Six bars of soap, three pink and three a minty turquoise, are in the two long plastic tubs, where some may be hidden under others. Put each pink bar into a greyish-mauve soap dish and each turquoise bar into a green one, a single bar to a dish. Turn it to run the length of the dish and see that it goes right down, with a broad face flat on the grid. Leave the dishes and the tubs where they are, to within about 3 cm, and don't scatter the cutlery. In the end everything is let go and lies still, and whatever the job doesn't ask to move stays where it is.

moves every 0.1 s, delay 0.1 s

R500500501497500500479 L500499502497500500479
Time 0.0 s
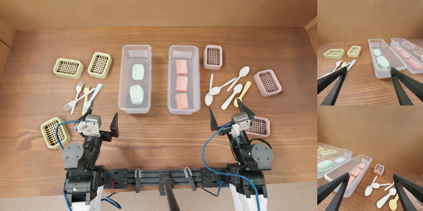C573 R558645295475502597594477525095 L451655291514521597599500486095

R500499502493500500479 L500497504493500500479
R500497506484501500490 L499490508484499500490
R500488508479502501500 L498475512480498501500
R500481512471504501500 L497467519473496502500
R502480516465506501500 L496466523468495503500
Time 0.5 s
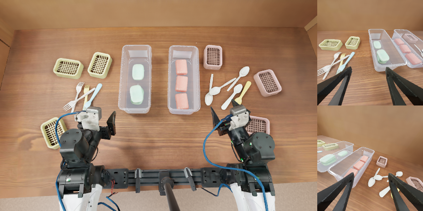C573 R558648297475532591594486531075 L451657294514552585599495487075

R503478519463509500500 L495465526468493504500
R503478521464512499500 L494465527470492504500
R503479520468513498500 L494467525475492504500
R504480521471514497500 L495471525478492504500
R504481519475514497500 L496472522482493504500
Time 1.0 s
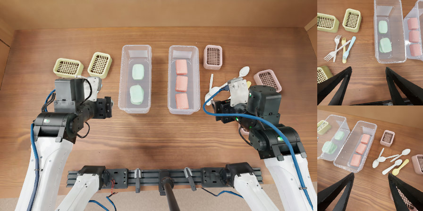C573 R558646301486581557597501524075 L449649300505590544600495497075

R503483519478513497500 L497476521485494504500
R502484517483512497500 L497480518489495503500
R501486517485511496500 L498483515492495503500
R500488514489509496500 L499486512495496503500
R500490513491508497500 L500488510498497502500
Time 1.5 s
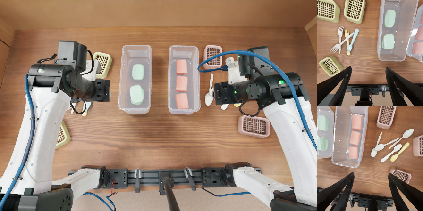C573 R559643306496596527599501510075 L448644305500598522600499504075

R501491510495506498500 L500490508
R500492509498504498500 L500492506
R500494506 L500493505
R499494506 L500493505
R499495505 L500493505
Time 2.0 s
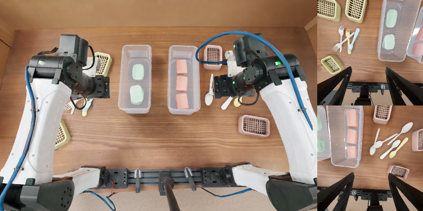C573 R559642307499598521600499506075 L448644306499598520600500505075

R499495505 L500493505
R499496504 L500493505
R499496504 L500493505
R499496504 L500495503
R499496504 L501496502
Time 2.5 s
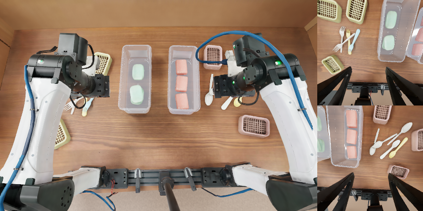C573 R559642307500598521600499505075 L448643306499598521600500505075

R499496504 L501496502
R499496504 L501496502
R499498503 L500496502
L501496502
L500497502
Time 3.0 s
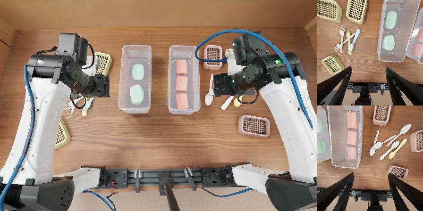C573 R559641308500598522600499505075 L448643306499598521600500505075

L500497502
L500497502
L500497502
L500497502
L500497502
L500498502
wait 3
